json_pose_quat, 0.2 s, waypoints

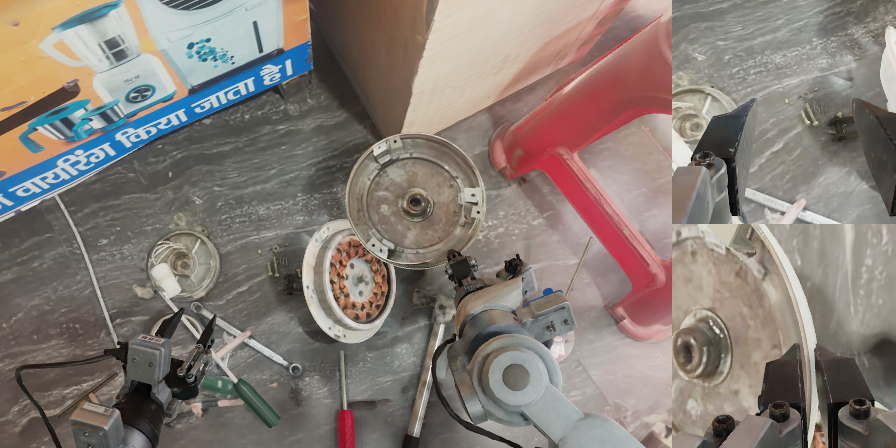R 429 -147 163, 58 9 -81, -71 -43 -56, 7. L 319 199 247, 75 -21 -63, -17 -98 12, 44. Camera 258 13 1104, 22 1 -98, 4 -100 0
{"right": {"position": [0.429, -0.147, 0.163], "rotation": [0.198, -0.811, 0.497, -0.238], "gripper": 0.007}, "left": {"position": [0.319, 0.199, 0.247], "rotation": [0.092, 0.901, -0.052, 0.422], "gripper": 0.044}}

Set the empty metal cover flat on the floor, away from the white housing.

{"right": {"position": [0.422, -0.166, 0.145], "rotation": [0.184, -0.793, 0.527, -0.244], "gripper": 0.000}}
